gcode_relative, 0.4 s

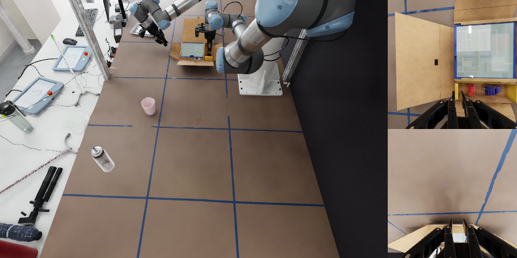R 629 -315 55, -57 1 -82, -3 -100 0, 30. L 315 -201 58, 0 9 -100, -3 -100 -9, 19. Camera 372 1111 1020, 2 -57 -82, -100 -3 -1

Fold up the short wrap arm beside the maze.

T1 G91 G1 X0.0 Y0.0 Z0.0 A0.0 B0.0 C0.0 S31.0
T2 G91 G1 X0.4 Y0.0 Z23.9 A0.0 B0.0 C0.0 S18.6
